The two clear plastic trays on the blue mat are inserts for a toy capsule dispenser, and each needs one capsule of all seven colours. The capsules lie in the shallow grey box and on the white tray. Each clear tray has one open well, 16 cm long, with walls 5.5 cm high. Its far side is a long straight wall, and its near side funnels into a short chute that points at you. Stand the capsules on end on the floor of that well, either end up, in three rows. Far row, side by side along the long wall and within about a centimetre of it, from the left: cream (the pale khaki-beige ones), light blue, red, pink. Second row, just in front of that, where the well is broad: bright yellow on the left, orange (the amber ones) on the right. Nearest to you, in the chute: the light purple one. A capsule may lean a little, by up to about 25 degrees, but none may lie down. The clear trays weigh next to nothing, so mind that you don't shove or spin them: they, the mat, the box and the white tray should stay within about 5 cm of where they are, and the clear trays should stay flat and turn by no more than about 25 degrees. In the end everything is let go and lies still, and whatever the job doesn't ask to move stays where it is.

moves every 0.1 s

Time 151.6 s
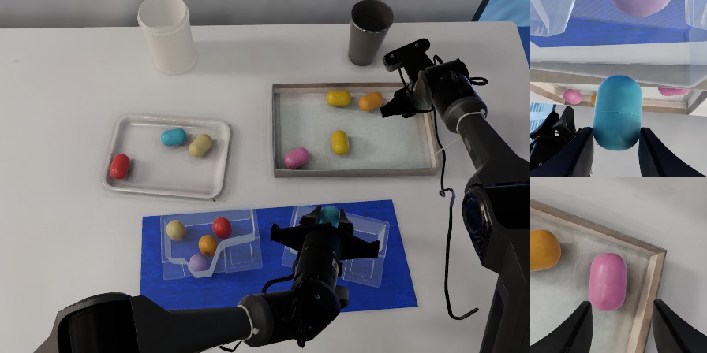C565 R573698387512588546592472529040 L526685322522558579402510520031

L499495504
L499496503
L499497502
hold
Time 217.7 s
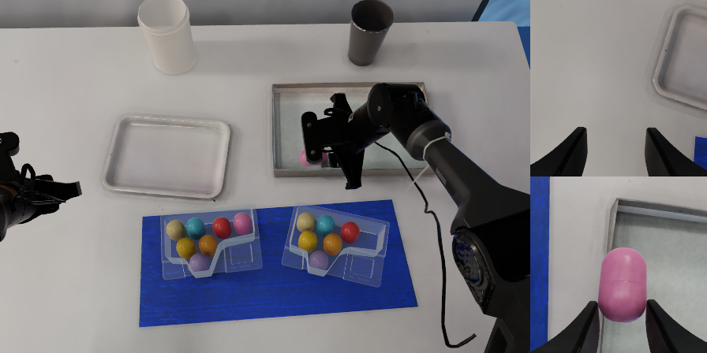C565 R527691350474595516483480596031 L410668324485585551597503522039

R536477448517476450500
R536478452520474451500
R536477456522473453500
R533480462522471458500
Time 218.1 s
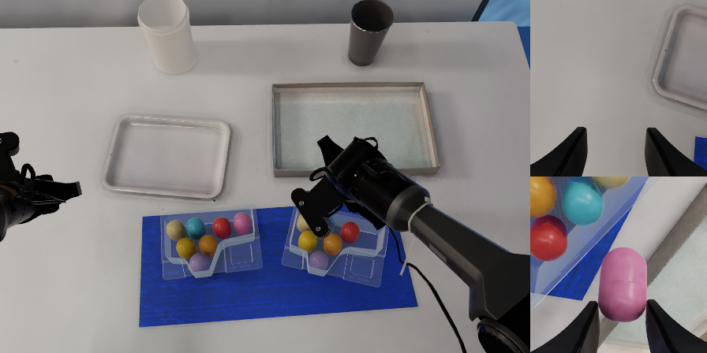C565 R536685332517592534441481579031 L410668324485585551597503522039

R529482467522470461500
R523490474519471467500
R520495480516473471500
R515499486512478477500
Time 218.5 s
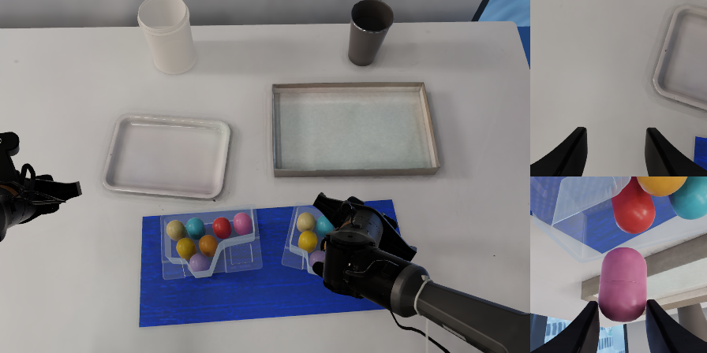C565 R543684321531575558414497551031 L410668324485585551597503522039

R511500489510481481500
R508498494508486486500
R506497497507490490500
R504495501505495495500
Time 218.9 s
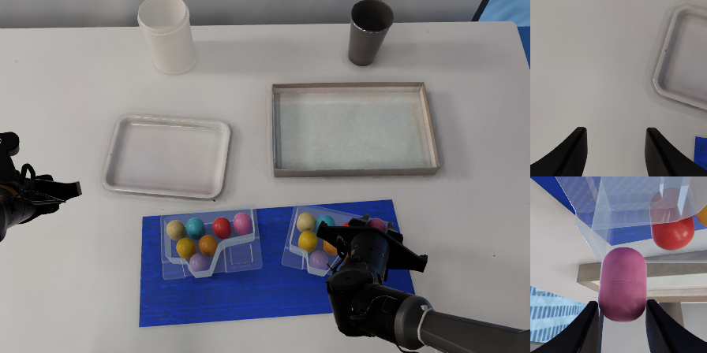C565 R546686318532567567407508536031 L410668324485585551597503522039

R502493503504498498500
R502493503504499499500
R502493503503500499500
R502493503503500499500
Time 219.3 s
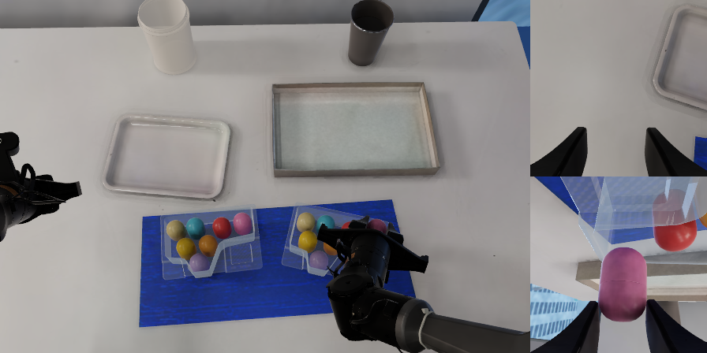C565 R546686318532566568407509535031 L410668324485585551597503522039

R502493504503500499500
R501494503
R500496502
R500498501
